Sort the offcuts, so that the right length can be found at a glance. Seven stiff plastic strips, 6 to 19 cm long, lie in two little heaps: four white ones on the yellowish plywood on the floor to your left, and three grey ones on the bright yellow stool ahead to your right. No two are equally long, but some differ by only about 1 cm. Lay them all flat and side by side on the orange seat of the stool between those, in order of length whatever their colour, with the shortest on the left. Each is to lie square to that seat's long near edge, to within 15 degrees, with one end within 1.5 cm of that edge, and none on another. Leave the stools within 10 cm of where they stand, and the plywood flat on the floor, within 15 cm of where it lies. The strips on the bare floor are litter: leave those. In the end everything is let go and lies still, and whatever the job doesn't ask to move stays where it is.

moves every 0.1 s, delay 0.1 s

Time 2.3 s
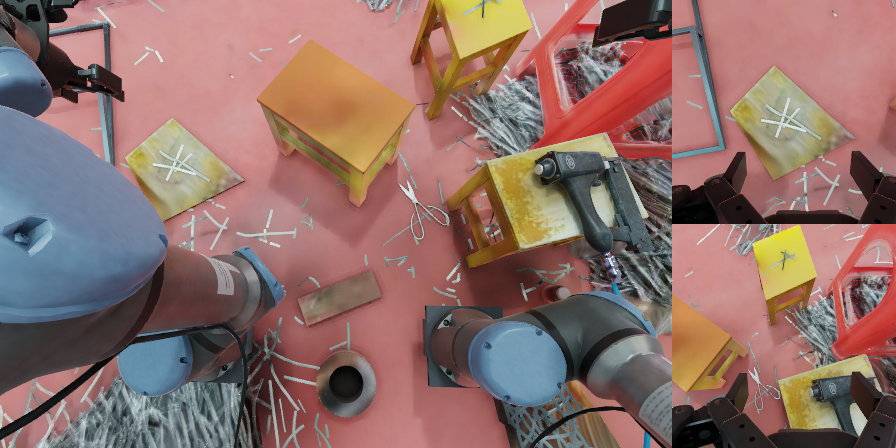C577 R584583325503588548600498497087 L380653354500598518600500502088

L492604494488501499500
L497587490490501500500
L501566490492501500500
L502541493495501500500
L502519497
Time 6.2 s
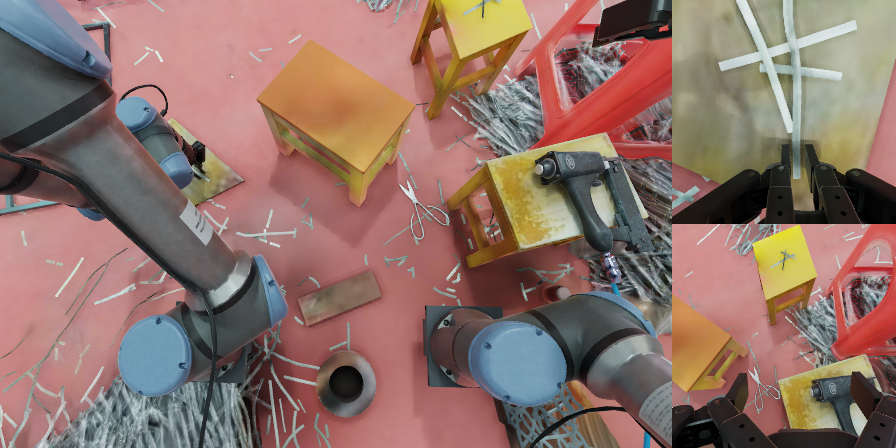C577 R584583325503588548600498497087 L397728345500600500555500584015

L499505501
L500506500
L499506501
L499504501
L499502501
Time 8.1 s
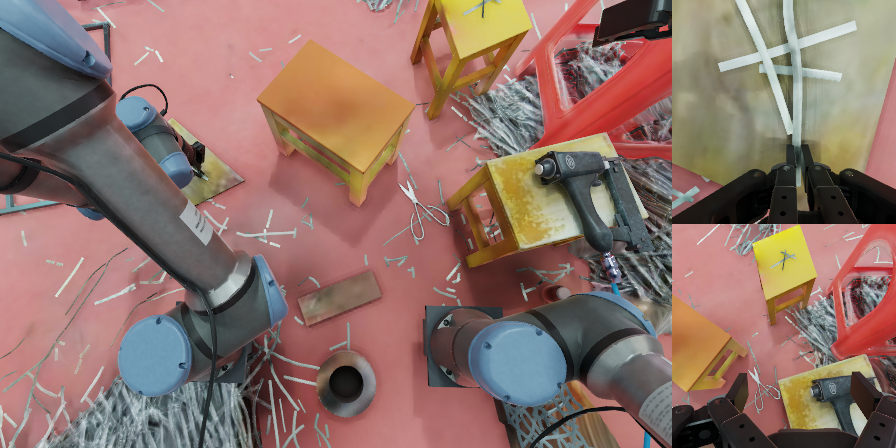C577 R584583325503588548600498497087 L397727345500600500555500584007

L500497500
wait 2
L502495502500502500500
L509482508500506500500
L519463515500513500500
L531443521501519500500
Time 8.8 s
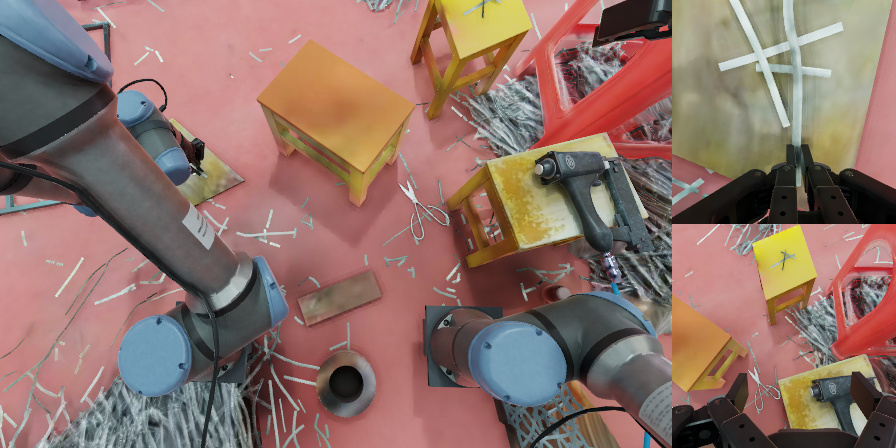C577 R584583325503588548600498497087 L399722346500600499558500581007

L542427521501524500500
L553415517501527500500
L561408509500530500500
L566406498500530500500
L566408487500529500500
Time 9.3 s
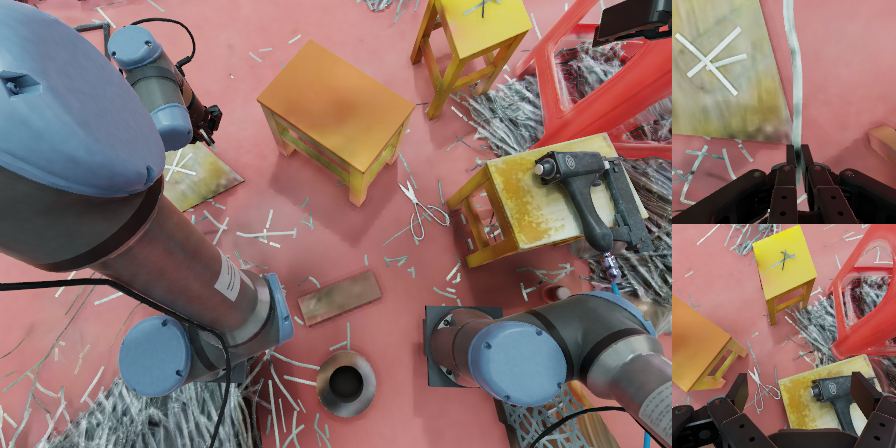C577 R584583325503588548600498497087 L421688352500600500585500552007

L561416478501527500500
L552428474501524500500
L540445476501518500500
L525465483500511501500
L511484492500505501500
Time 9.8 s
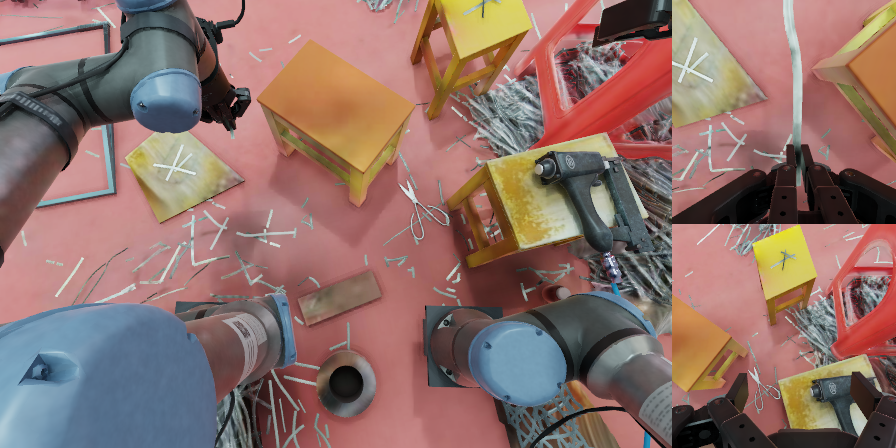C577 R584583325503588548600498497087 L444655342500600500598500518007

L503496498
hold
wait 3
L507500502500503500500
L528502506500512500500
L556505509500524500500
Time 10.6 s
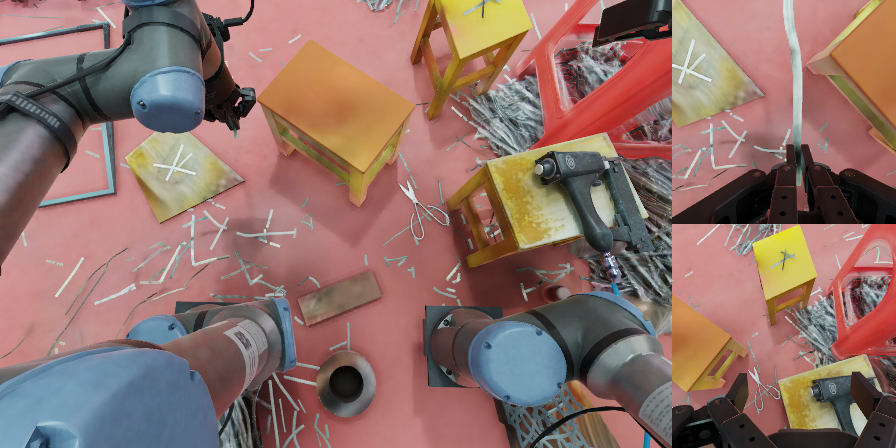C577 R584583325503588548600498497087 L447653341500600500599500513007

L584509508500535500500
L601512503500541500500
L609514494500543500500
L603515486500540500500
L586513482500533500500
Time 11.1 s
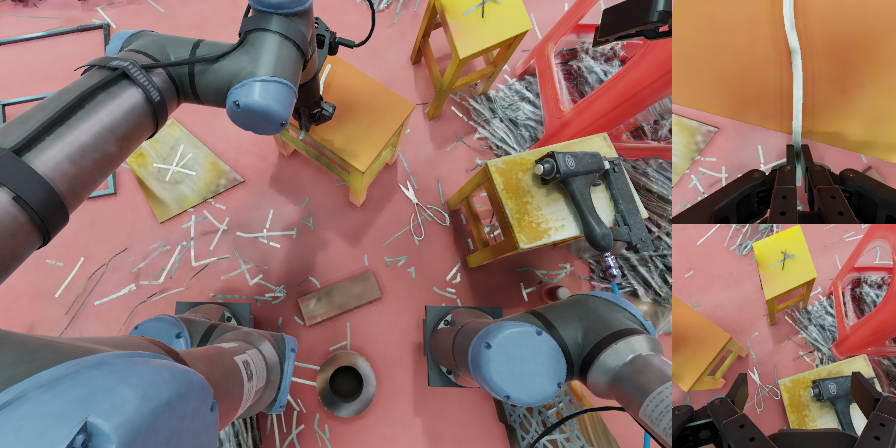C577 R584583325503588548600498497087 L487657341500600500591500459007

L557509485499522500500
L526504492499510500500
L507502498
hold
hold
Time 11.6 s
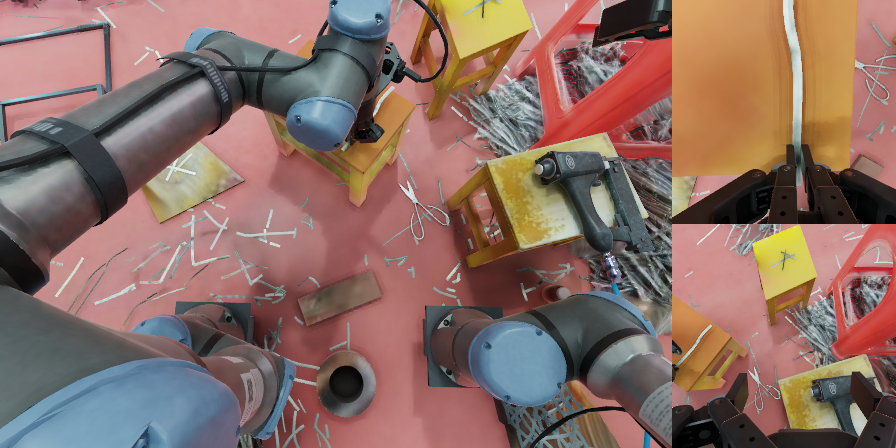C577 R584583325503588548600498497087 L506660336500600500578500437007

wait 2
L500503500
L500506501
L500509501
L500508500
L499507499
L499506499
L499505499
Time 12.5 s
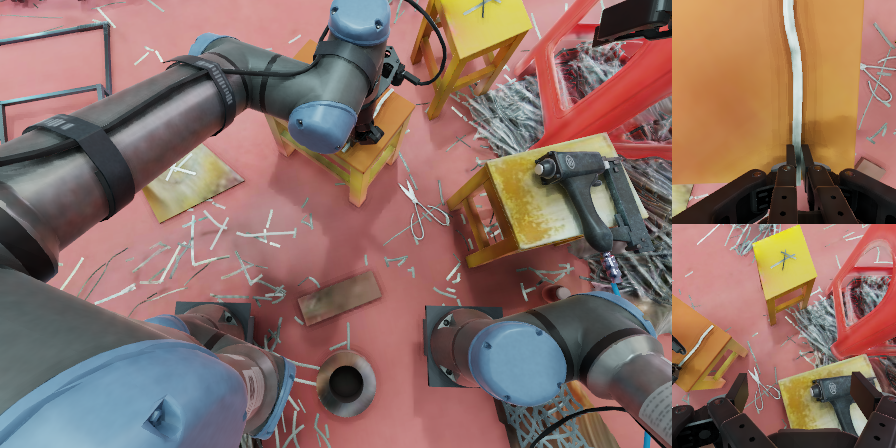C577 R584583325503588548600498497087 L506663336500600500578500437007

L500503500
L499502500500500500508
L499501500500500500508
L499499500500500500507
L500496499
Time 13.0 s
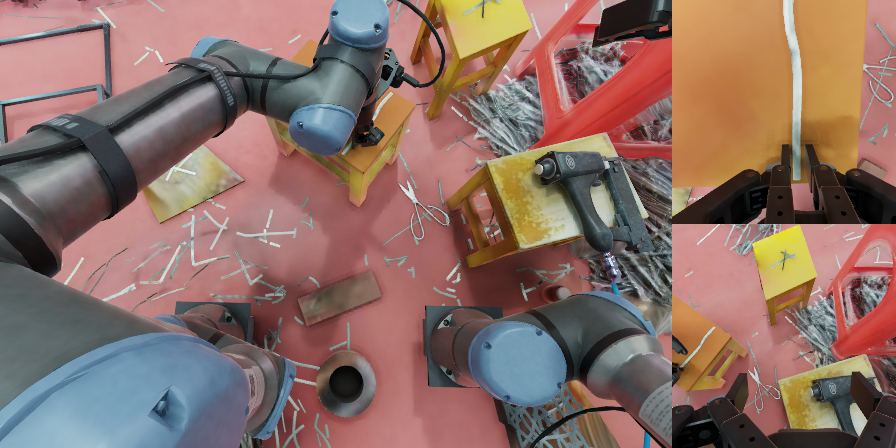C577 R584583325503588548600498497087 L506664336500600500578500437015

L500490500
L500485500
L500486500
L500492500
L500497501
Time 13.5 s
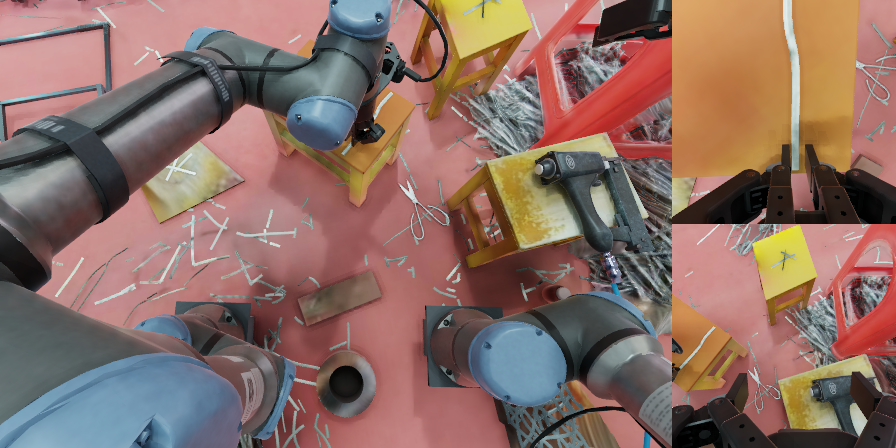C577 R584583325503588548600498497087 L506660336500600499578500437015

hold
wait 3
L490499503500496500500
L465495512500486500500
L430491520500472500500
L400488523500459500500
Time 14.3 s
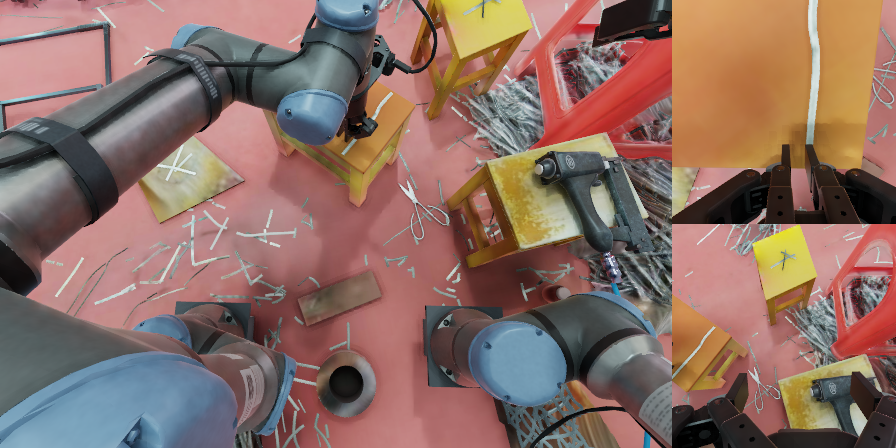C577 R584583325503588548600498497087 L499659339500600500584500445015

L383487516500452500500
L380488506500450500500
L390489496500453500500
L412492490500461500500
L443495490500474500500
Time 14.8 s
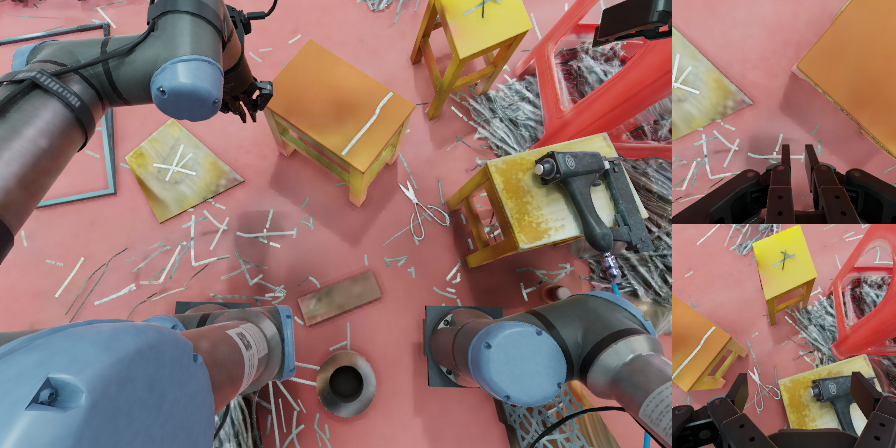C577 R584583325503588548600498497087 L449653345500600500599500514015

L475499494500488500500
L494501498500497500500
hold
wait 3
L496505503500498500500
L485517511500493500500
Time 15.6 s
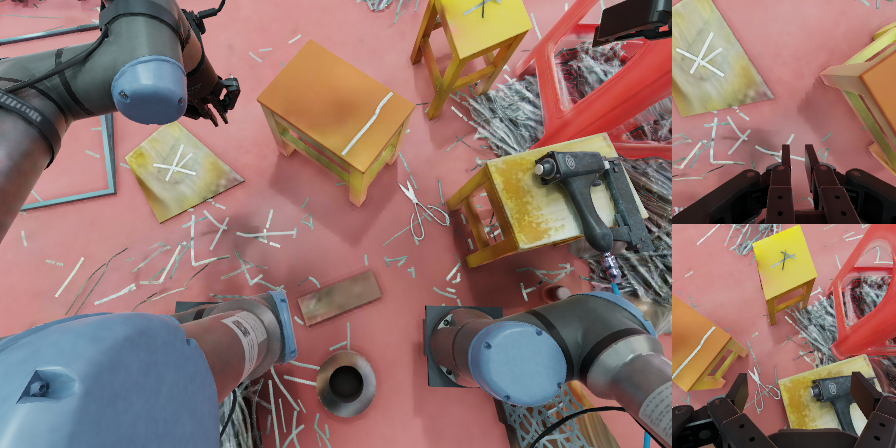C577 R584583325503588548600498497087 L439652343500600500595500530015

L469537521500485500500
L452557527500477500500
L439573527499472500500
L430585522499468500500
L427594513499466500500
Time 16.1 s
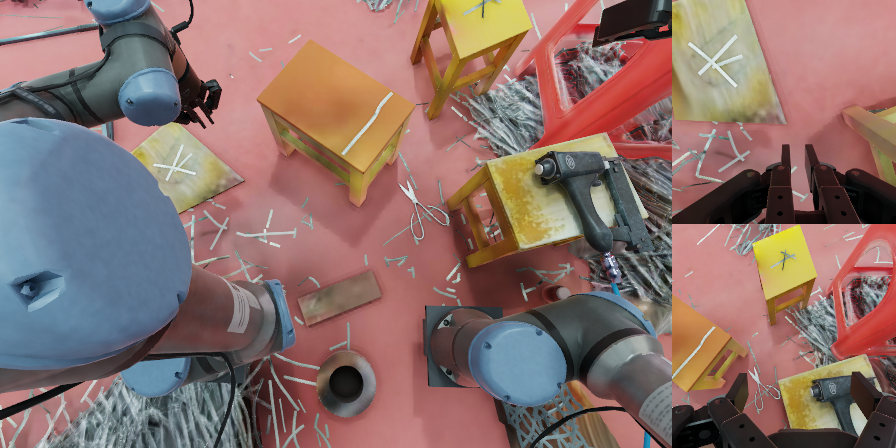C577 R584583325503588548600498497087 L421673354500600500583500556015

L428597501500464500500
L433595490500465499500
L442587482500468499500
L454575479500473499500
L467558479499479500500
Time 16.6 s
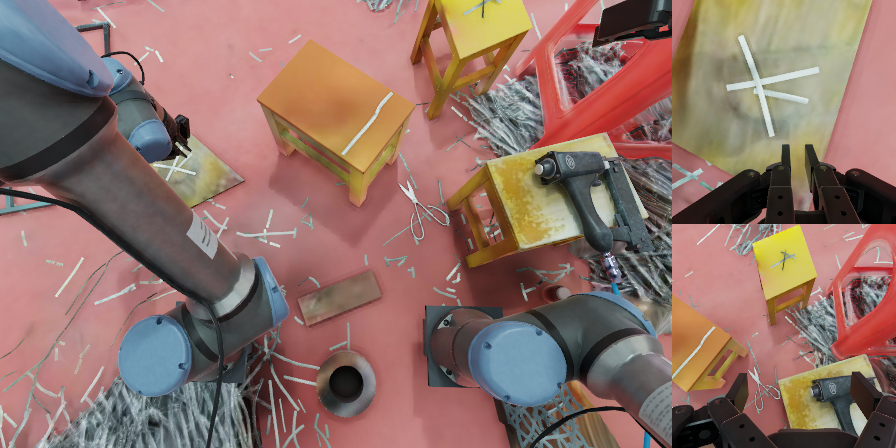C577 R584583325503588548600498497087 L392714353500600500543500590015

L480536485499487500500
L491516492500494500500
L498504498
hold
hold
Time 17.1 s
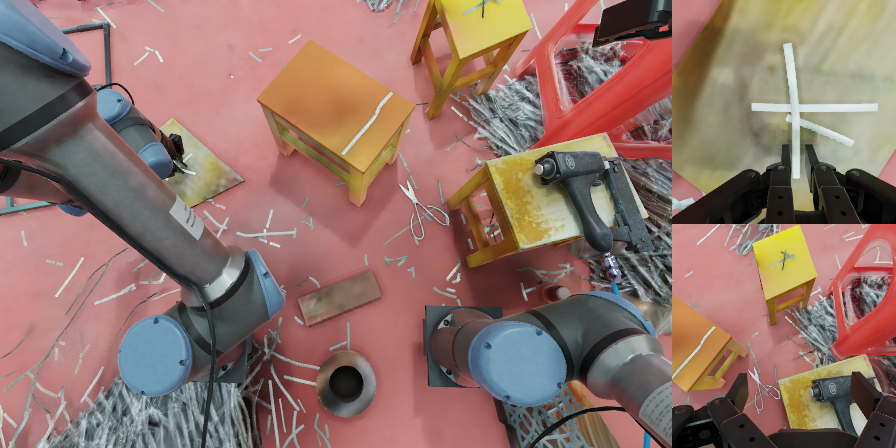C577 R584583325503588548600498497087 L384726349500600500529500596015

hold
L499505500
L499508500
L498509500
L499506500
L499505500
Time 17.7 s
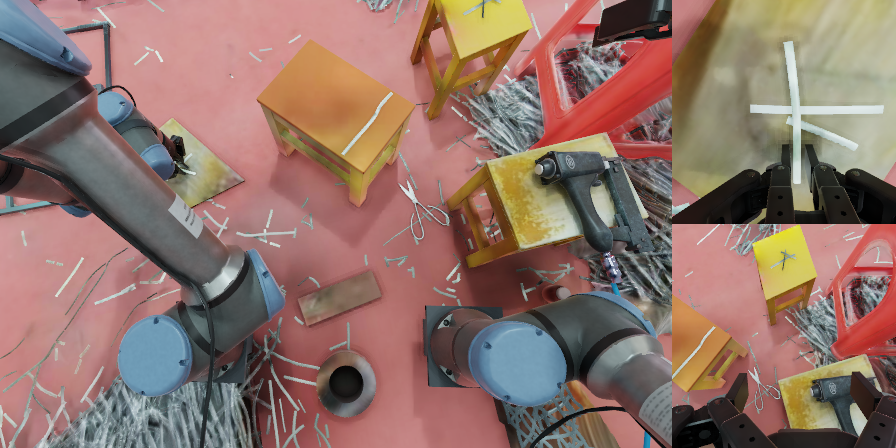C577 R584583325503588548600498497087 L384728349500600500529500596015

L499505501
L499504501
L499503501
hold
hold
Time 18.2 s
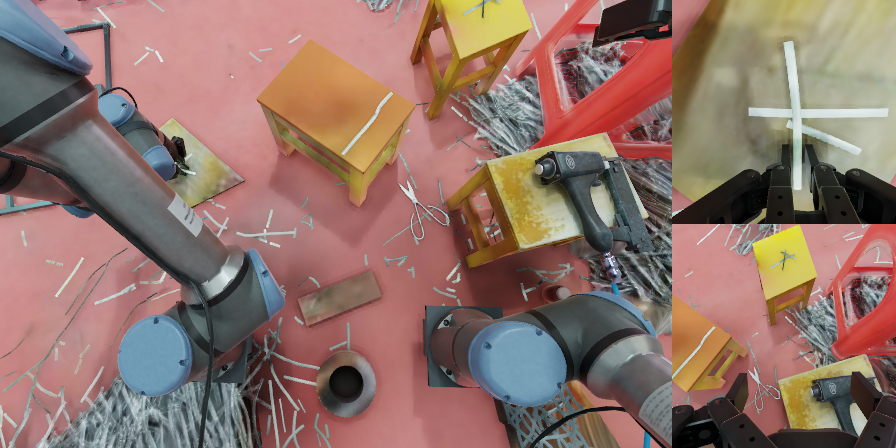C577 R584583325503588548600498497087 L384730349500600500529500596015

L500500500500499500492
L500500500500499500492
L500500500500499500493
hold
hold
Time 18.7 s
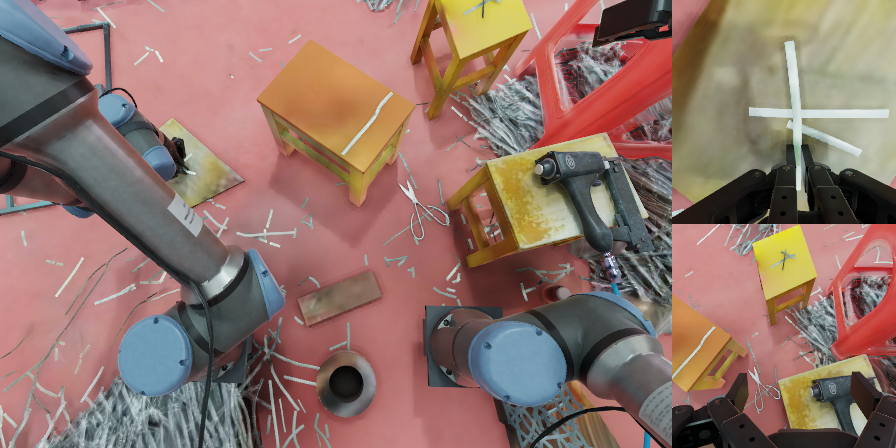C577 R584583325503588548600498497087 L384730349500600500528500596007

hold
L500498500
L500496500
L500490500
L500485500
L500484500
L500490500
L500496500
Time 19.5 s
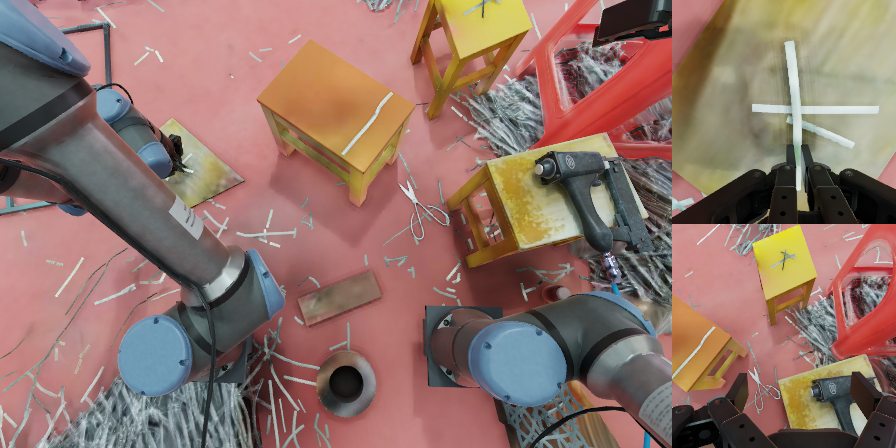C577 R584583325503588548600498497087 L384726349500600500528500596007

hold
hold
L502494502500502500500
L510481508500507500500
L521462515500515500500
L534442521500523500500
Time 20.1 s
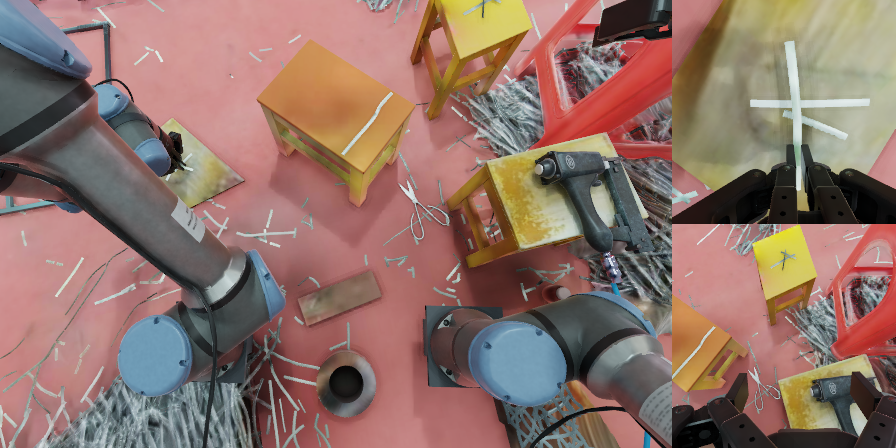C577 R584583325503588548600498497087 L386722350500600500533500595007

L545426521500529500500
L556414517500533501500
L564407509501535501500
L569406499501536501500
L569410489500535500500
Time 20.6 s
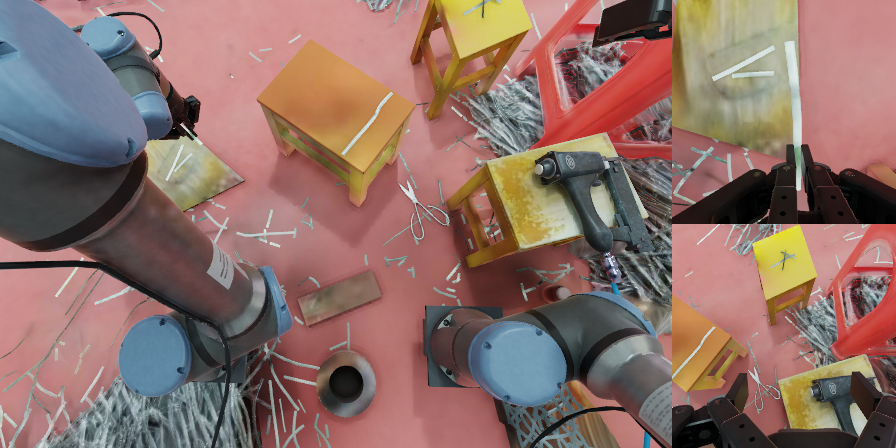C577 R584583325503588548600498497087 L409687356500600500572500569007

L565418481500532500500
L556431476500528500500
L543447477501521500500
L527467484500514500500
L512485493500506500500
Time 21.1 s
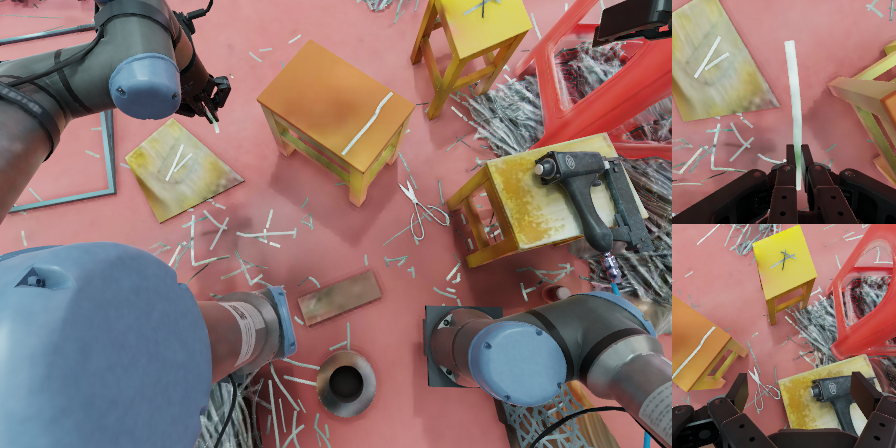C577 R584583325503588548600498497087 L435655346500600500595500532007

L503496499
hold
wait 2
L508501503500504500500
L530503507500514500500
L561507512500529500500
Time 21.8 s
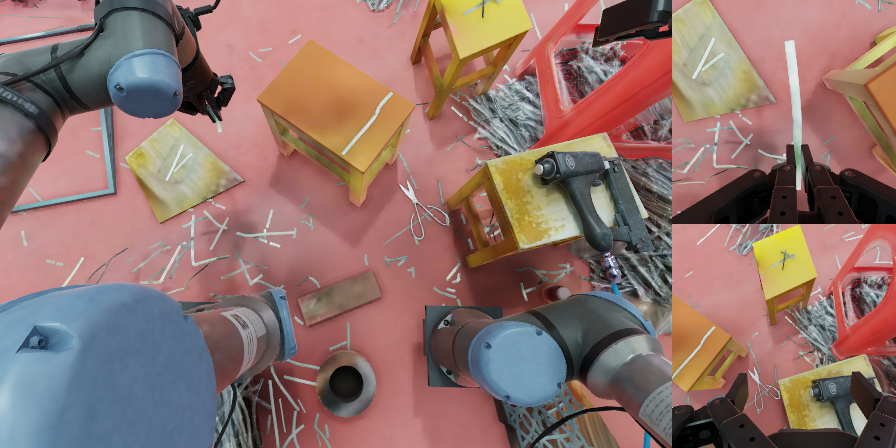C577 R584583325503588548600498497087 L438653346500600500596500526007

L590510512500541500500
L608513506500549500500
L616514496500551500500
L611514487500548500500
L593513483500539500500
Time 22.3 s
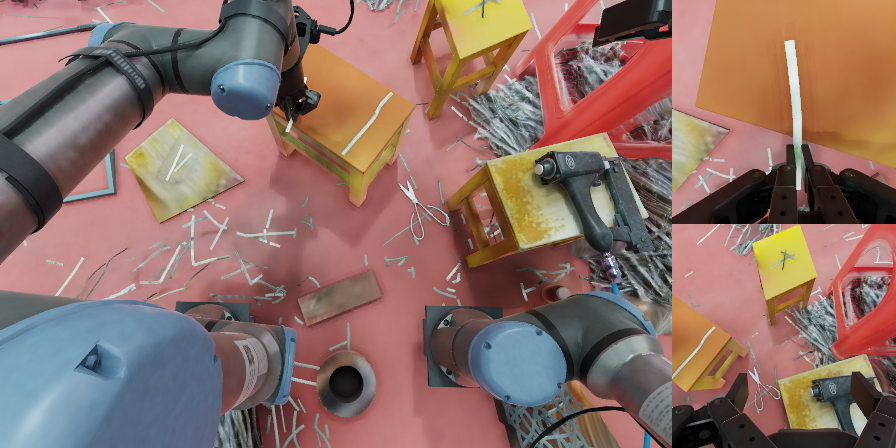C577 R584583325503588548600498497087 L480658347500600500592500461007

L561509485500526500500
L528505492500512500500
L507501498500503500500
hold
hold
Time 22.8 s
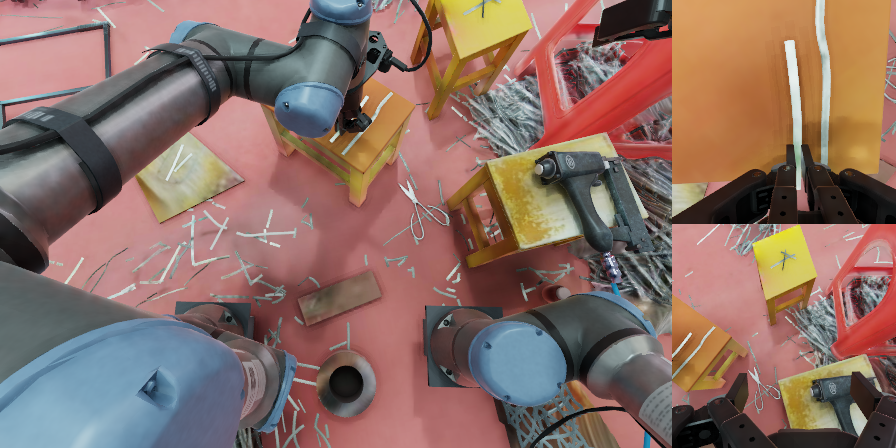C577 R584583325503588548600498497087 L500660342500600500577500436007

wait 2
L500505500
L500508500499500501500
L500507500
L500506499
L500506499
L500507499
L500507499
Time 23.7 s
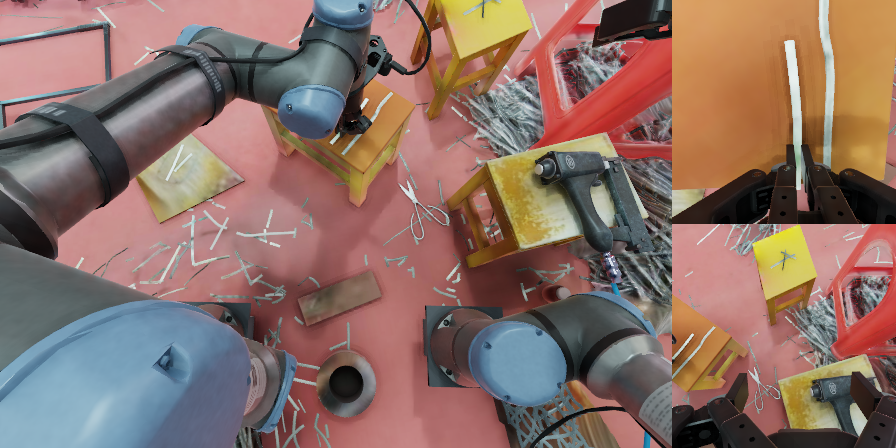C577 R584583325503588548600498497087 L500663342499600499577500436007

L500506499
L500505499
L500503499
L500502499499500500508
L500502499499500500508
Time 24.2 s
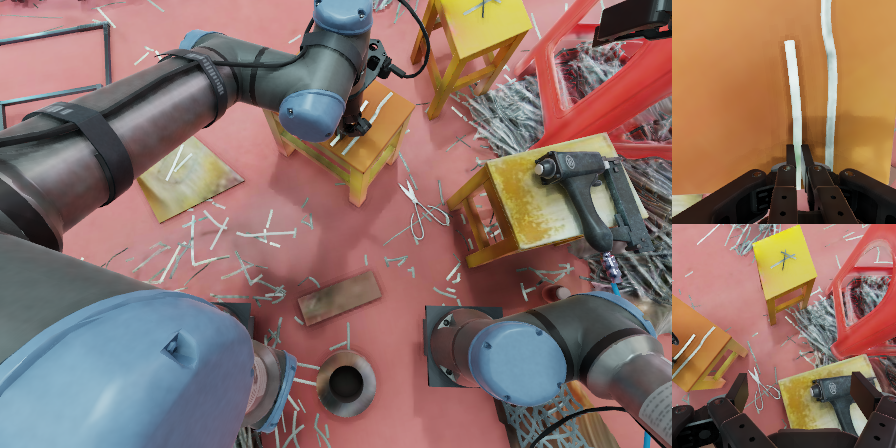C577 R584583325503588548600498497087 L500665342499600499577500436008

L500499499499500500507
L500495501
L500489501
L500485501
L500486501
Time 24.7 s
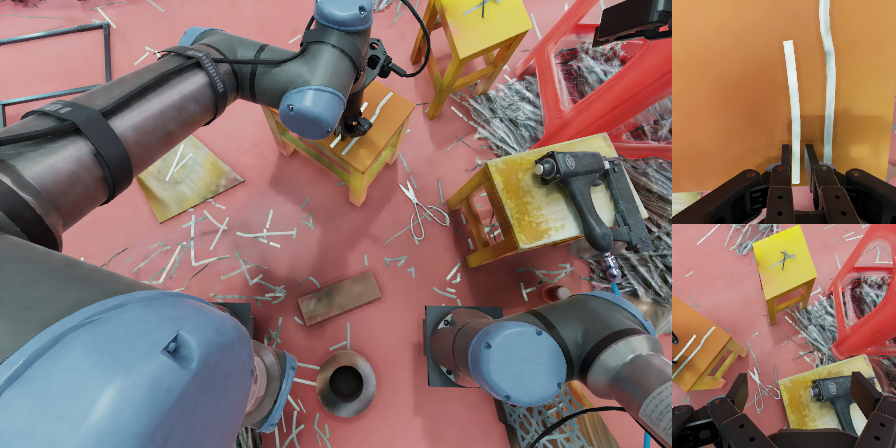C577 R584583325503588548600498497087 L500664341499600498577500436015

L500492500
L500497500
L500498500
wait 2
L491498504
L468495512
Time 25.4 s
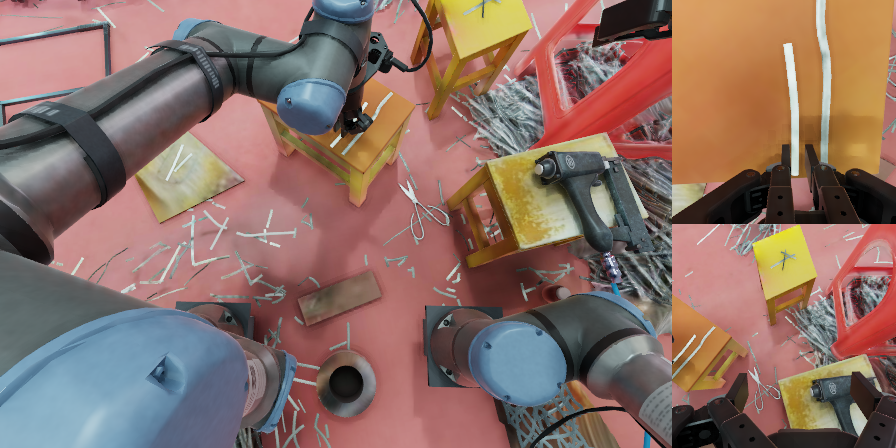C577 R584583325503588548600498497087 L500661342499600498577500436015

L436491522
L407488525501500500500
L390487522
L386487513501501499500
L394488504
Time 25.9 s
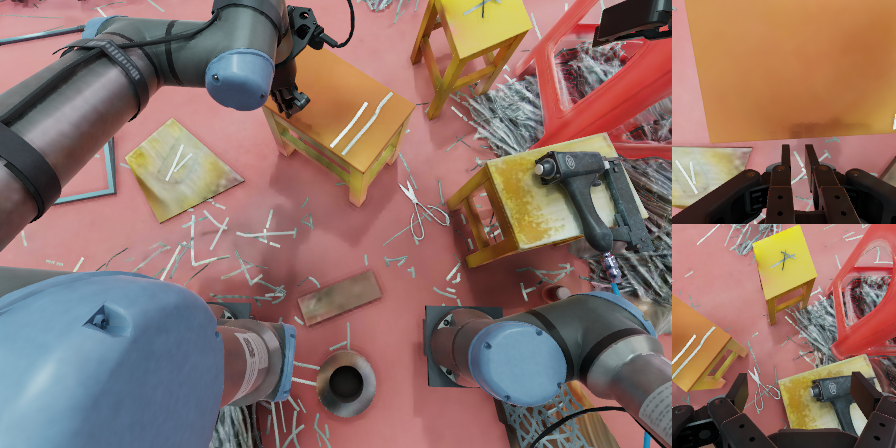C577 R584583325503588548600498497087 L467656351499600500577500436015

L414490497
L444494495
L474498496
L493500498
hold
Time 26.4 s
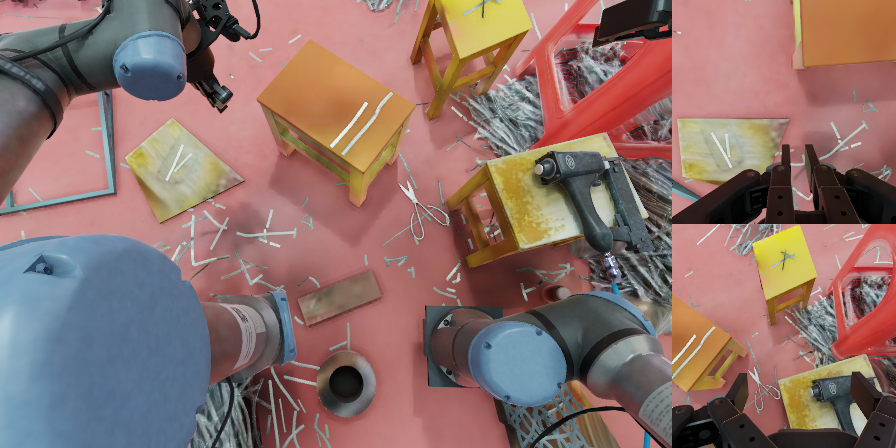C577 R584583325503588548600498497087 L438653352500600500576500435015

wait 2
L496505503
L484520512
L467542523
L449565529
L436582528
L428595522500501500500
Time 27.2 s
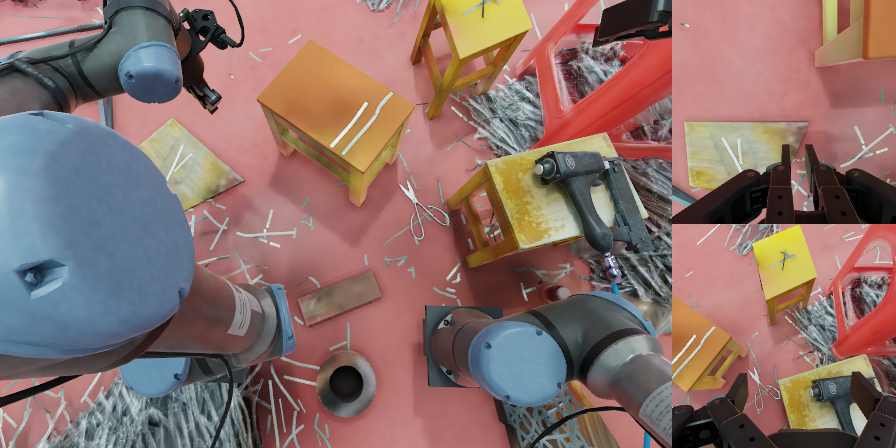C577 R584583325503588548600498497087 L425669360500600500576500435015

L426603512
L429604501
L437598490
L448586484499501500500
L462568482
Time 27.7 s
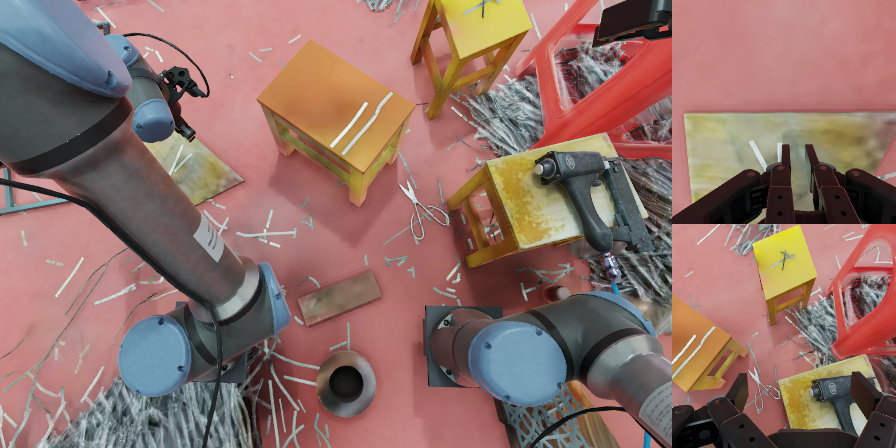C577 R584583325503588548600498497087 L394712364500600500576500434015

L477544487
L490519494
L499506498
hold
hold
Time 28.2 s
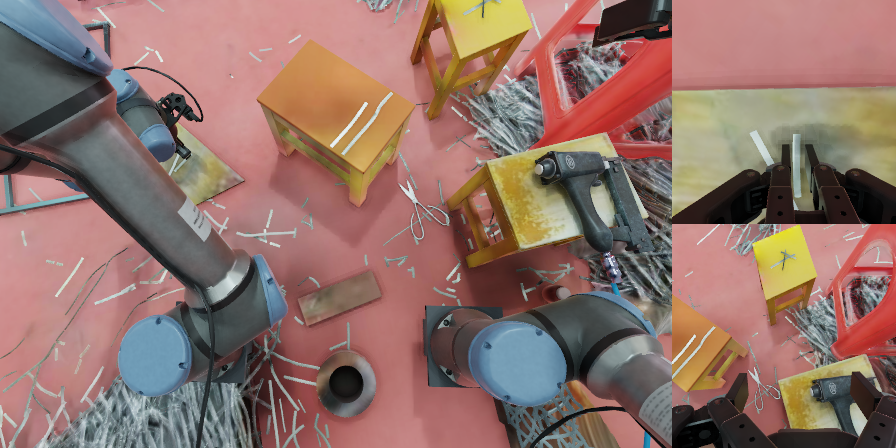C577 R584583325503588548600498497087 L386727360500600500575500434015

hold
L501505500
L501507500
L500509500500501500500
L500505501
L500505501
L500504501
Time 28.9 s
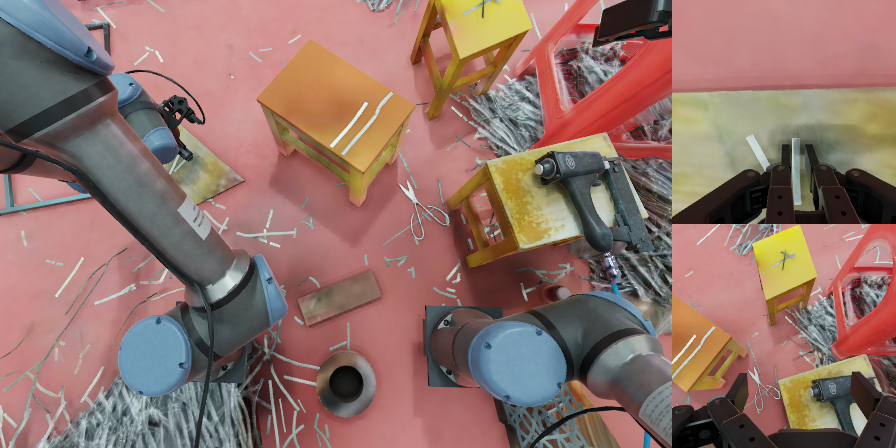C577 R584583325503588548600498497087 L386729360500600500574500433015

L500505500
L500503500
hold
hold
L500500500500500500492
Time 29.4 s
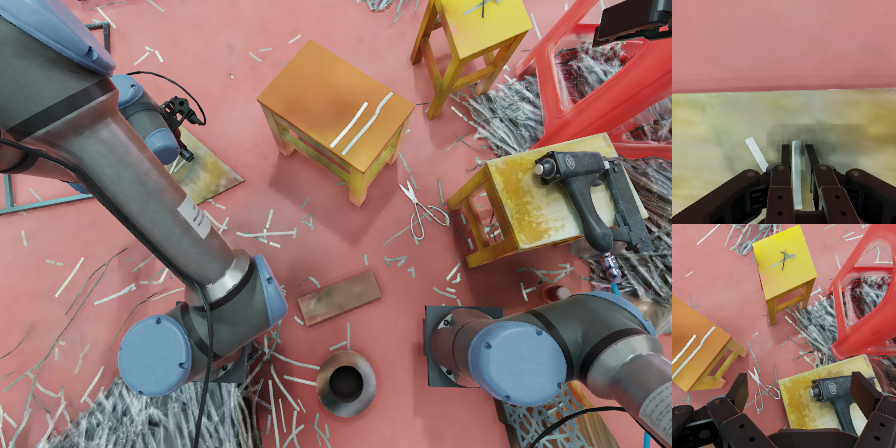C577 R584583325503588548600498497087 L386731360500600500574500433015

L500500500500500500492
L500500500500500500493
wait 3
L500498500
L500496500
L500490500
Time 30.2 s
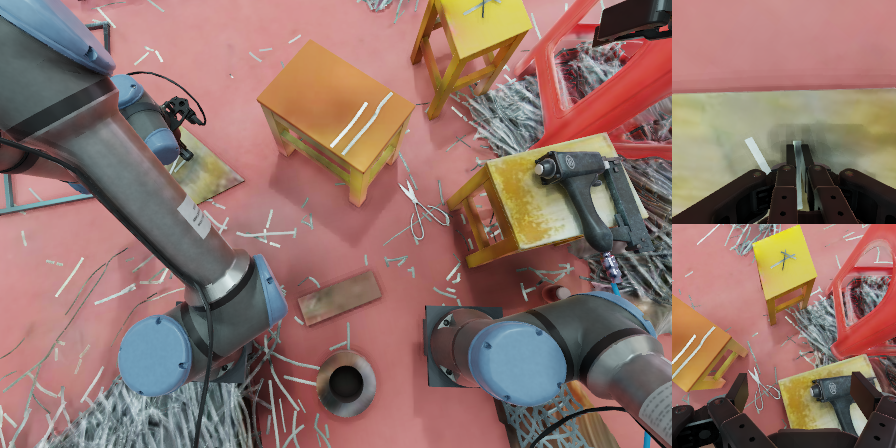C577 R584583325503588548600498497087 L386730360500600500574500433007

L499485501
L499484501
L499490501
L500495500
hold
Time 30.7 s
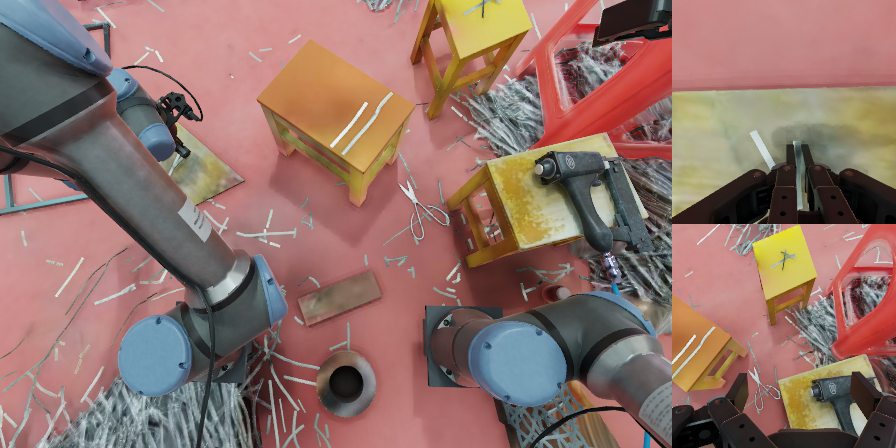C577 R584583325503588548600498497087 L386726360500600500574500433007

hold
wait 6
L503495503
L513480510
L528458520
L544436527501499500500
